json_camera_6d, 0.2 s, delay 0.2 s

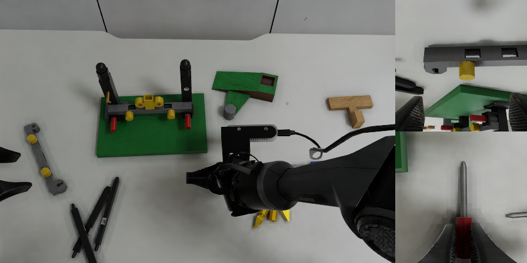R 62 84 729, 0 4 100, 100 1 0, 10. L -326 74 669, 55 8 83, -50 -77 40, 60. Camera 700, 0 -47 -89
{"right": {"position": [0.062, 0.084, 0.729], "rotation": [0.010, -0.999, 0.039, 1.000, 0.010, -0.003], "gripper": 0.010}, "left": {"position": [-0.326, 0.074, 0.669], "rotation": [-0.668, 0.637, 0.384, -0.499, -0.767, 0.404], "gripper": 0.060}}

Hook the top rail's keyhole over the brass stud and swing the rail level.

{"right": {"position": [0.062, 0.084, 0.729], "rotation": [0.009, -0.999, 0.039, 1.000, 0.009, -0.003], "gripper": 0.000}, "left": {"position": [-0.309, 0.073, 0.693], "rotation": [-0.664, 0.640, 0.387, -0.502, -0.765, 0.403], "gripper": 0.037}}
